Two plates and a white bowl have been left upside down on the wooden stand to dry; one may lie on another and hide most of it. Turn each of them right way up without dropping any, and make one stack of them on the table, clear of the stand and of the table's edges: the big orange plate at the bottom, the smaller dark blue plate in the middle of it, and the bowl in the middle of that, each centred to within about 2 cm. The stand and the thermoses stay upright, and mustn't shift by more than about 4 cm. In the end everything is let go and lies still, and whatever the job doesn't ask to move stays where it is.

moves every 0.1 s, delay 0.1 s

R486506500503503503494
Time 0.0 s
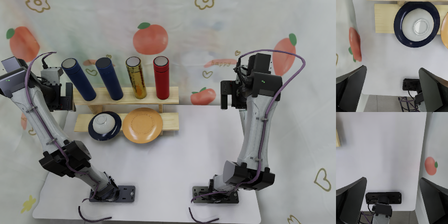C558 R563655353502588548600499498087 L395656351500589546600500499087

R472511501507506506494
R462513500510509508500
R459507502515511509494
R461505505517514510495
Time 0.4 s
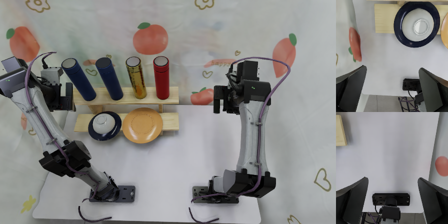C558 R554662351498588548600504496081 L395656351500589546600500499087

R462508507517515511500
R463511509516515512494
R464511509517515513494
R464511510517514514500
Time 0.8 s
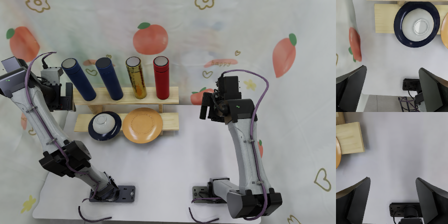C558 R543668350495583556599513490075 L395656351500589546600500499087

R464509509518514515494
R464508509518514515494
R464507509518514516500
R464507509518513517494
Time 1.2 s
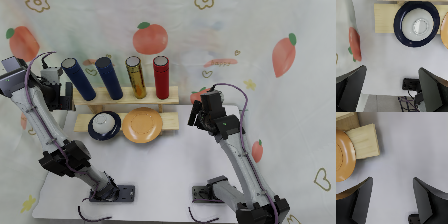C558 R529678348491575566595526484066 L395656351500589546600500499087

R465506508519513518494
R468503508518513518500
R467500508518513520494
R465499509518513522494
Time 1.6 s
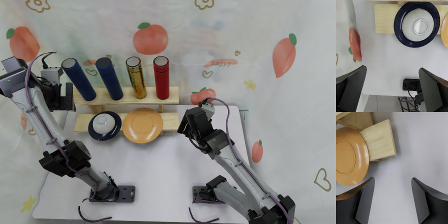C558 R517686346487566574590539481059 L395656351500589546600500499087

R470497508516512520500
R468495508515512522494
R466493508516513525494
R471493507514511522500
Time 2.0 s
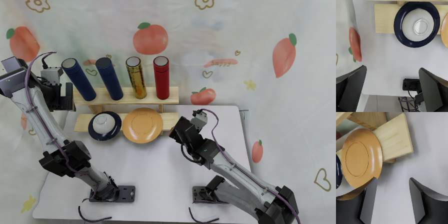C558 R508691345483558580584551481053 L395656351500589546600500499087

R469495506512511524494
R466495506512512526494
R471494504510510522500
R470495502510510524494
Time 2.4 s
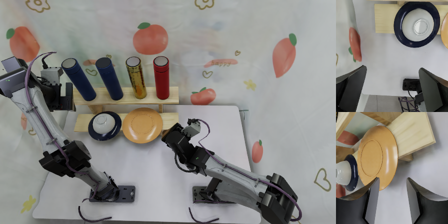C558 R497696343478547586571568482044 L395656351500589546600500499087

R468492502511512528494
R473494501509510524500
R473495499508510525500
R470493499509512529500
